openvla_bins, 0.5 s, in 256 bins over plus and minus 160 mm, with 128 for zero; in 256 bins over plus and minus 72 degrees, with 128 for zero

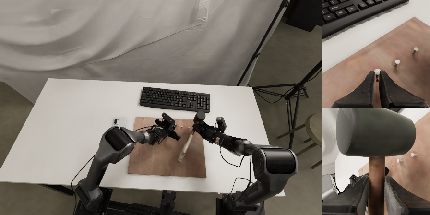R 179 102 926, -61 -28 74, 45 66 61, 19. L 72 105 1025, 54 -15 83, 73 57 -38, 6. Camera 946, 1 -56 -83

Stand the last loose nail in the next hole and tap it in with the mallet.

128 128 128 128 128 128 0 129 129 132 128 128 128 0
